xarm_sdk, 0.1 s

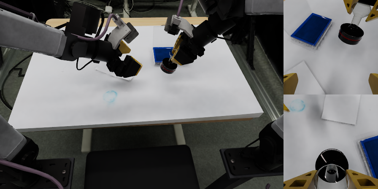R 303 -99 126, 12 59 -80, 97 -26 -5, 32. L 306 34 116, 27 -81 -52, -92 -37 9, 85. Camera -157 55 549, 59 -7 -80, -7 -100 4
right.set_servo_cartesian([303.4, -99.2, 125.7, -176.7, -36.6, 73.2])
right.set_gripper_position(294)
left.set_servo_cartesian([306.3, 34.0, 115.9, 170.6, -57.9, -60.2])
left.set_gripper_position(768)

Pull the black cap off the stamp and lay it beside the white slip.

right.set_servo_cartesian([309.8, -92.0, 138.1, -178.2, -40.8, 78.2])
right.set_gripper_position(0)
left.set_servo_cartesian([306.4, 12.6, 119.3, 174.5, -61.8, -69.0])
left.set_gripper_position(725)
